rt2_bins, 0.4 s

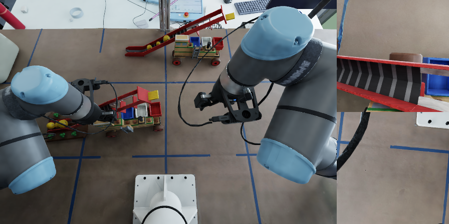R 355 -171 241, 0 0 -100, -10 100 0, 84. L 334 244 142, 1 -1 -100, 11 -99 1, 64. Camera 184 -5 699, 32 -2 -95, -3 -100 1

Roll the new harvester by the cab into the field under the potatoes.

0 128 128 128 128 128 128 11 127 133 128 128 128 128 187
